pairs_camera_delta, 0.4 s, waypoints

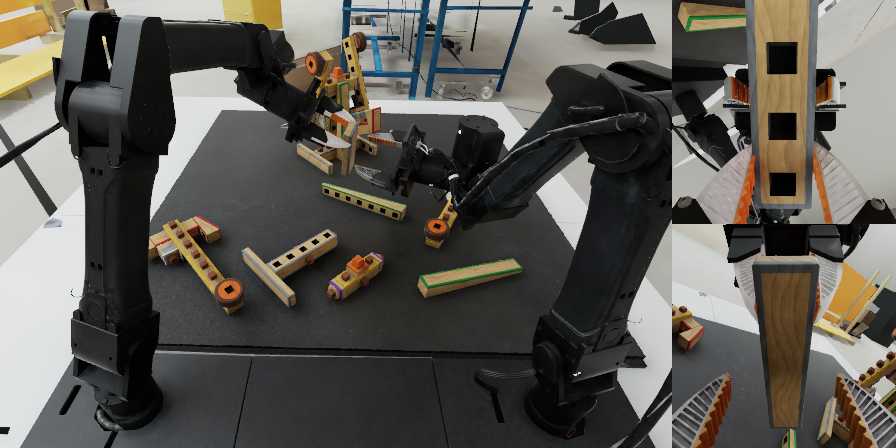R 64 -127 664, -89 -29 34, 39 -88 26, 63. L 15 -159 634, 88 44 15, 40 -88 26, 31. Camera 557, 1 -77 -64

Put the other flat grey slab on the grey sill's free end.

R: position x=-26 y=-10 z=+14 rotation rx=-0.6 ry=+0.2 rz=-0.2 grip=-1 | L: position x=+0 y=+1 z=+0 rotation rx=-0.1 ry=+0.1 rz=+0.1 grip=-12
